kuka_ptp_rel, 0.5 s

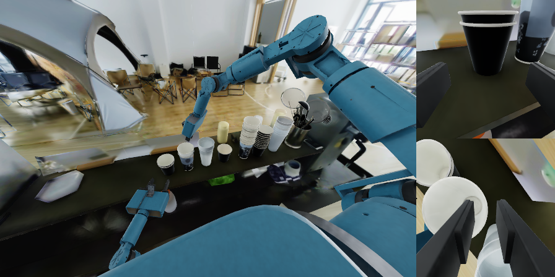R joints 20 82 124 64 -32 39 -20, 590 -151 197, 23 25 -94, 70 -71 -2, 20. L joints -82 -91 151 -106 62 37 -54, 485 42 54, 86 -48 -17, -49 -87 0, 72. Torso joints 419. Base. Head -23 40. Camera 54 -24 645, 70 -31 -64, -40 -92 1

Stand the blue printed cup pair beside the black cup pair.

R: GRIP(20.9)
L: PTP_REL {A1 1.51, A2 0.17, A3 0.12, A4 -2.28, A5 -0.82, A6 0.30, A7 2.73}
L: GRIP(72.0)
SET_base({forward 0.0, left 0.0, turn_left 0.05})
